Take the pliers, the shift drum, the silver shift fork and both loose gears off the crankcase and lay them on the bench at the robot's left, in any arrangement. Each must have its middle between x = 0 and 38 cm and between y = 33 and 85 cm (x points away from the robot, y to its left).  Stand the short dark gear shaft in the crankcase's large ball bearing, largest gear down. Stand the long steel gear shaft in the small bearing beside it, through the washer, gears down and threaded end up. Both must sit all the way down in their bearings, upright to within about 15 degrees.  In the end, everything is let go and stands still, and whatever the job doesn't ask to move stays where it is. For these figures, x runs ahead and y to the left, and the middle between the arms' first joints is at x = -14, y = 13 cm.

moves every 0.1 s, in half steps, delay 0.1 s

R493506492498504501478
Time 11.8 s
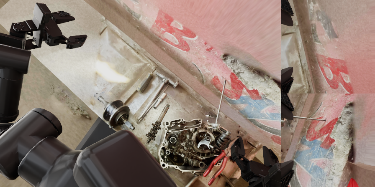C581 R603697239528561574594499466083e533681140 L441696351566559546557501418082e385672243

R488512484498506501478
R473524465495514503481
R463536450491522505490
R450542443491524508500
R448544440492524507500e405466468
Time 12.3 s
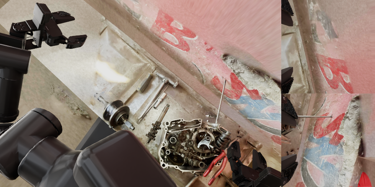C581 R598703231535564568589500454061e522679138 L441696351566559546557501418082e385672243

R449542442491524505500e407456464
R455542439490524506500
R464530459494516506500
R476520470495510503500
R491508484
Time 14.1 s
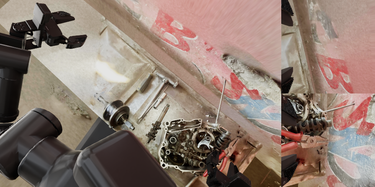C581 R587724219544570556578500438061e506664123 L441696351566559546557501418082e385672243

R500518496500498500460e523486480
R499510494498498501460
R500506496498500501460
R501504497498500501460
R500504496498500501460
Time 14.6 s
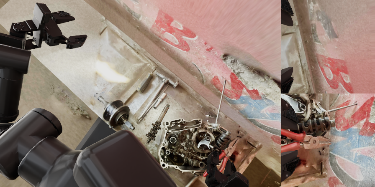C581 R587726219544570556579500438045e508662121 L441696351566559546557501418082e385672243

R500504496500500500460
R500496496
R502488496
R503466498e523488484
R503446501e530486480
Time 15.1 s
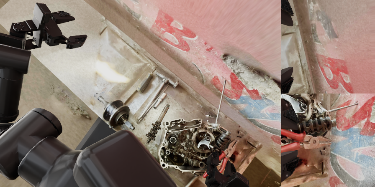C581 R586725218543571556579501438046e508662121 L441696351566559546557501418082e385672243

R507436500
R506436499
R508448502
R511462503e529490485
R508480502e529488483
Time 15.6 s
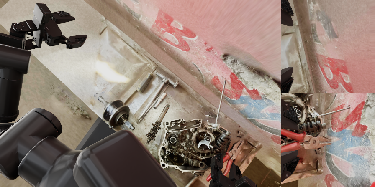C581 R586713218543571556579501438046e512661119 L441696351566559546557501418082e385672243

R508492498
R503498498
hold
hold
R493498509500496500490 L511500491501506502464
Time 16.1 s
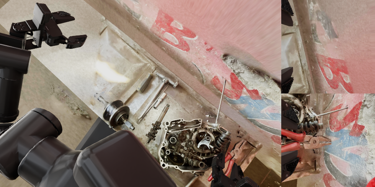C581 R587711218543571556579501438046e516659117 L441696351566559546557501418082e384672244

R483498519500490500490 L520502483499512503464
R459498545500472500490e564480479 L548506463500526507467
R442496567502460499490e589480478 L567508449502538511477
R424498580500450500490 L589510431501550513492
R413500588500444500490 L596512423501554513500
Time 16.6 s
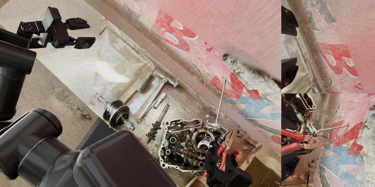C581 R577711228530571564590500457046e528657115 L452696343571562532538504408047e381669247

R413494597502442499490 L603512419502558515500
R412498596502442499490 L602514417500558516500
R412496596502442499490 L603510419502558515500
R412496596502442499490 L601508420501558513500
R413494597502442499490 L601508420501558513500
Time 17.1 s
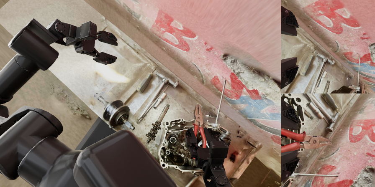C581 R554711250495571570600500507046e559662128 L477699323570572497489506401047e379660264

R413496597502440499490 L602510421502558515500
R416496598502442499490 L602508421502558515500
R416496598502442499490 L601506424504558514500
R422494588502448499490 L591504435504552511500
R432494577501454497490 L586502440503546510500
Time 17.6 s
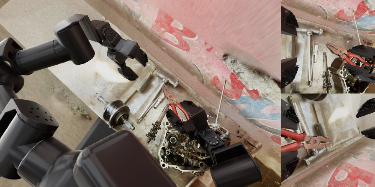C581 R532711273460571559583501555046e580666160 L502702303550580466442502419047e393656290

R455498554501468497490 L563502461501532506500
R473498537502480499490 L541500476502520503500
R491500517500492500490 L517500493501508502500
R499496510 L507498496
R503496505
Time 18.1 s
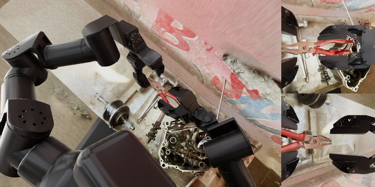C581 R523711283449571549570501571046e583665177 L513702295539582458426500432047e409659297

R500498504
R500496504
R500496504
R502496503
R502496503
R502496503
R502496503
R502496503
R502496503
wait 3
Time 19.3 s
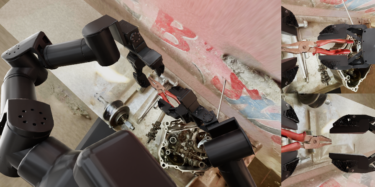C581 R523711283449571549570501571046e583665177 L513702295539582458426500432047e409659297

hold
L504510495
L508518490
L512530481
L513536478
L511534480
L509528483
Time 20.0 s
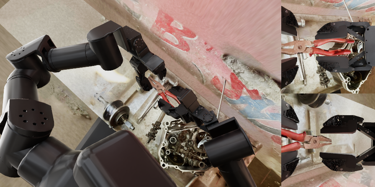C581 R523711283449571549570501571046e583665177 L515708292539582458426500433047e411662296

L504516491498500501460
L500508496498500501460
L500502500501500502461
L499502498500500500475
L499502498500500500475
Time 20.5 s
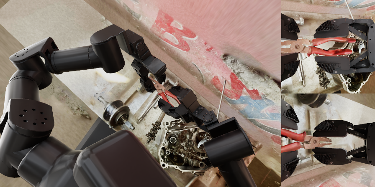C581 R523711283449571549570501571046e583665177 L516710291538582458426500433026e412663295

L499502498500500500475
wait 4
R500500500500500500522
R500500500500500500522
R500500500500500500520
R501504497499500498510
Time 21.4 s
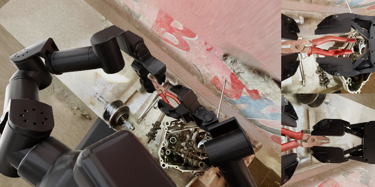C581 R523710284449570550570500571060e583665177 L516711290538582457426499433026e412663295

R500504496 L501496502
R499504498 L501496502
R499504498
R502504499
R505500497 L491498512
R508494493 L483498522
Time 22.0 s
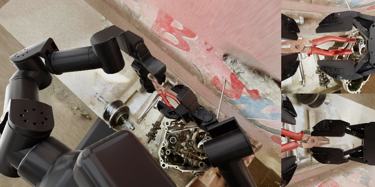C581 R523710283449571550570500571067e584665177 L516711291538582457426500433026e411663295

R515480486 L459504540498496501490
R520470479 L439508554498492501490
R532466472500506500500 L410520564501478502490
R540466465503512501500 L393528563501466502490
R551478461503520501500 L378538553498460501490
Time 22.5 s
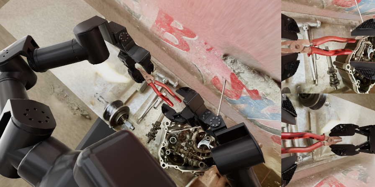C581 R528703279450570551572500570067e585662172 L502712303543582462434501425026e398657292

R555488456503524501500 L378540549498458501490
R562506452504532500487 L374542546498456504490
R566516450507536500487 L376540545498456504490
R564524444504538502489 L373542545498458504490
R567526444504540502495 L371544546497456502490
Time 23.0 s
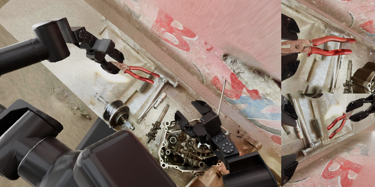C581 R543702269466566566587497549057e582658149 L473721317554582481466501406026e375642280

R567526444505540501500 L372544547498454501490
R566528443504540502500 L373542549500454500490
R566530443504540502500e419490413 L376538550500454500490
R567528444506542503500e408496422 L377536551500454500490
R566528443505542504500 L378536553500454500490
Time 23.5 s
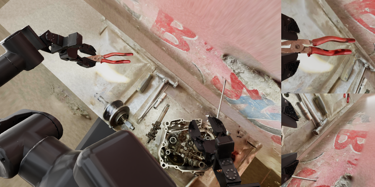C581 R560706257491561579599496515054e567653126 L443731330557582503505500400026e367645260

R566528443504540502500 L378538553500456500490
R569528443505540501500 L387538548500458500490
R569530443504542502500 L396536547500460500490
R565530445504540502500 L423536538499470498490
R561526450505536501500 L441540530501478497490
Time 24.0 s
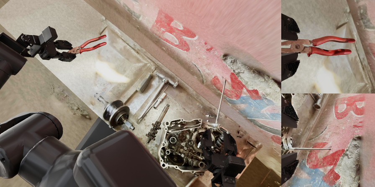C581 R577711245519555581598498479054e546652114 L414741342552583522540500408026e368651251

R549524457504530502500 L471542517502490499490
R539522463501524502500e449512500 L484546509
R527514475501516502500e463510501 L496540505
R518512483501510502500 L494534506
R508506490 L498518504500500500521
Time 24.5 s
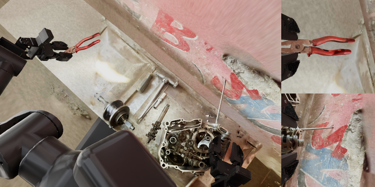C581 R587714237535552578591500459054e533654113 L408751345550582526546500411026e371655253

R501508495 L501506502499500498521
R500506496 L500500500500500500519
R500506496 L496502498500500500509
R500506496 L497504495
R500506496 L495504496
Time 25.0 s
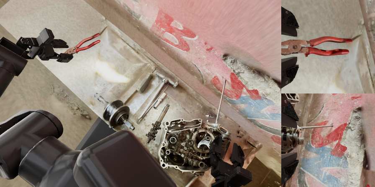C581 R588714237536552577591500458054e533655113 L408751346551582527546500411045e372657254

R500506496 L495506496
R498504497 L495506496
L498504497
L498504497
L498504497
L496504498
L496504498
L498504497
L497504495
L497504495
L497506495
L497506495
L497506495
L495504496
L495504496
R500510500 L494494494
R500518500 L491482493
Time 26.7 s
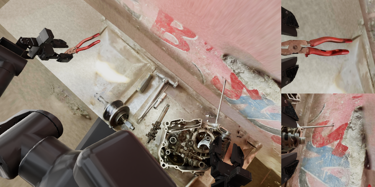C581 R588715236536553577591500457054e533655113 L408751346551582527546500411045e372656254

R502532499 L486456492
R501540502 L481436488
R501540502 L477426488
R501534502 L476426486
R503524501 L481446491
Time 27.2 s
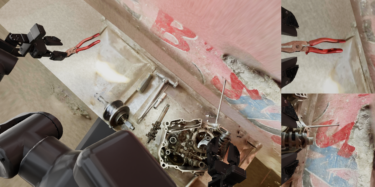C581 R588723236536553577590500457054e532657114 L405737344551582526545500411045e368651249

R501522502 L487466494
R501512502499500498460 L493488492
R501504502500500500460 L495498496
R503498501500500500460 L498502497
R498500501500500500464 L498502497
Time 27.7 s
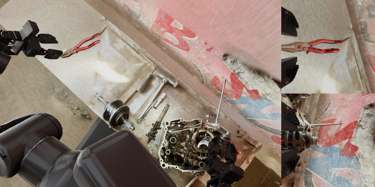C581 R588726236537553576590499457038e533658115 L403731343551582527545501411045e366648247

R498500501500500500464 L498502497
R499500503500498500463 L498502497
R502494508 L498504497
R503488512 L498502497
R505466516
R506446518
